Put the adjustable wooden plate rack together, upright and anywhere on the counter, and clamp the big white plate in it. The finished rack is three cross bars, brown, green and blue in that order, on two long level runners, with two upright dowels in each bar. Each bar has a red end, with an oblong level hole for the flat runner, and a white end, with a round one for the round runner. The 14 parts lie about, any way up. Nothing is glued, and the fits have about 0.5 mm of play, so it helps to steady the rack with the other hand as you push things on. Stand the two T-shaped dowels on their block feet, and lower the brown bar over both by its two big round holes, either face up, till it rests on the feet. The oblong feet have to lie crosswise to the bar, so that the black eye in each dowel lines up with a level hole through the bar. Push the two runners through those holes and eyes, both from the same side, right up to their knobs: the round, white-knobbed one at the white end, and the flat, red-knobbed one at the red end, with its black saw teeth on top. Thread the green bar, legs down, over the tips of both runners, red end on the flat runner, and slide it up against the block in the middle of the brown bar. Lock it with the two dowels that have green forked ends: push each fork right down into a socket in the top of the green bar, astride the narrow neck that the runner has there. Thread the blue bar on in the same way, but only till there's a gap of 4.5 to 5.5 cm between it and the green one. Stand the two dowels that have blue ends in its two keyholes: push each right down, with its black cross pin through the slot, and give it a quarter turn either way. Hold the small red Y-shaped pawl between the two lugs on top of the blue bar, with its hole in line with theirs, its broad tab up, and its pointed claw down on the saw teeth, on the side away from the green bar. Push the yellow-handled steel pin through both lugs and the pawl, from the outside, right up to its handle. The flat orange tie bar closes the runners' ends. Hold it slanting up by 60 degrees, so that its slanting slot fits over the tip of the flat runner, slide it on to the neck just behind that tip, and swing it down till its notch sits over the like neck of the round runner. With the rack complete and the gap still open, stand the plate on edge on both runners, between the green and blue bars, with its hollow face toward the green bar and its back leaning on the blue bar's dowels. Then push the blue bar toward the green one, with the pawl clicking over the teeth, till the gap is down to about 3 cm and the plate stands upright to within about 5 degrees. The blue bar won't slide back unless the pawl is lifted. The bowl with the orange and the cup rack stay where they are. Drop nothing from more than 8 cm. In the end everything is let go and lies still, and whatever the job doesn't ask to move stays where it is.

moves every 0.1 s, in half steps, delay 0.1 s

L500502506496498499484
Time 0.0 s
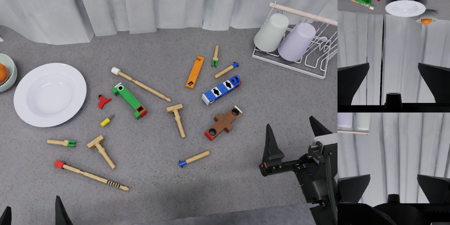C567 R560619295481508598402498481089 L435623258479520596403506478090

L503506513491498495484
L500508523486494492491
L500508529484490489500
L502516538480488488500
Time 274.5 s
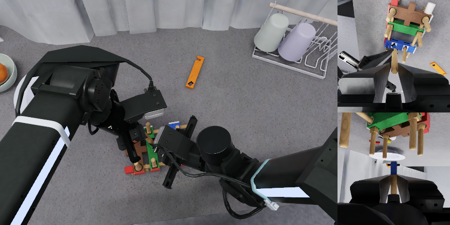C567 R488651294417542536461503408011 L485638293542591502464515592011

L502500501499498498489
L502500501499498498489
L502500501499500498489
hold
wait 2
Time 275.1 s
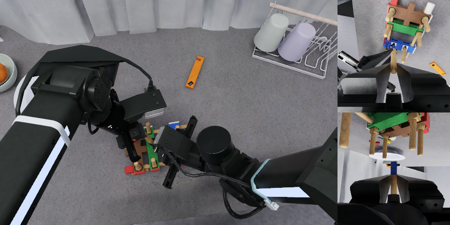C567 R488651294417542536461502408011 L485638293542591502464515592011

hold
R500500500502500501518
R500500500502500501518
R500500500500500500514
R501504498 L496502501
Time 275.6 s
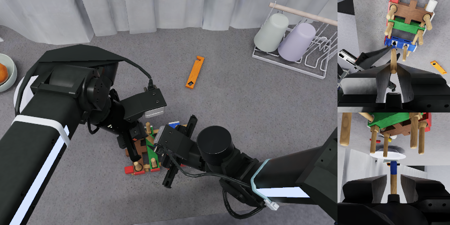C567 R487650295417541537460503408027 L486637293544590501464516592011

R501506498 L496502501
R501504498 L496502501
L496502499
hold
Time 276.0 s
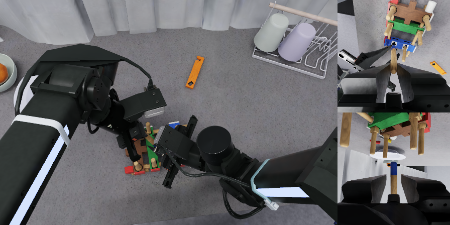C567 R488650295417542537460503408027 L485638293543590501464516592011

hold
R512494495
R524488490
R546484490498502499500
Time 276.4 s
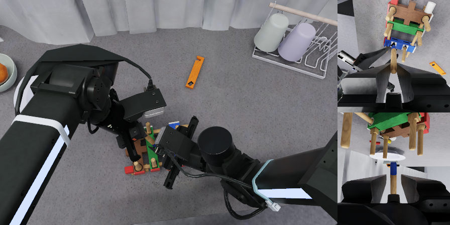C567 R490650294417543537460502408027 L485638293543590501464516592011

R560484494496504499500
R570492503491508495500 L504504501501504502490
R574500510489510495500 L508506502503510503490
R564508509489510495500 L507508504505512504490
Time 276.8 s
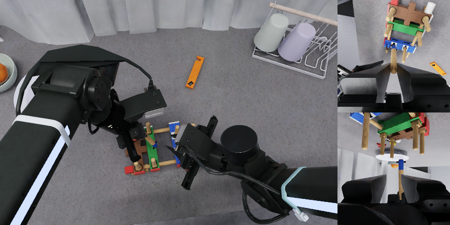C567 R503648295420546540455500411027 L486638293542591501466515593011

R561512511487510494500 L511510505505516505490
R566510516485512494500 L514512508507518506490
R573512520483514493500 L517514507507522506490
R545510510488508497500 L509508505505514504490
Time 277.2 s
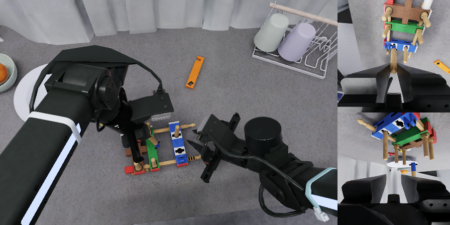C567 R516650298427552543446494416027 L489641293539592499476511596011

R543508510488508497500 L509510505505516505490
R555506517488510497500 L513514506505520505490
R571510522485514494500 L520516503506526508490
R543506510490508497500 L514510502503518505490
